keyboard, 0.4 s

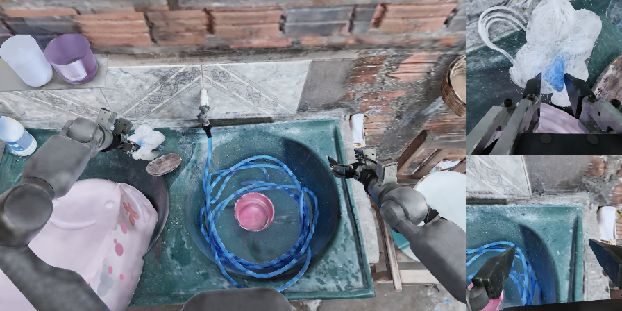R 320 981 499, -24 58 78, 96 2 28, 88. L -360 1079 589, 19 90 39, 90 0 -43, 28. Camera 1124, -1 89 45, 100 2 0

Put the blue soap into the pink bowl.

L> d3 r24 s7 x7
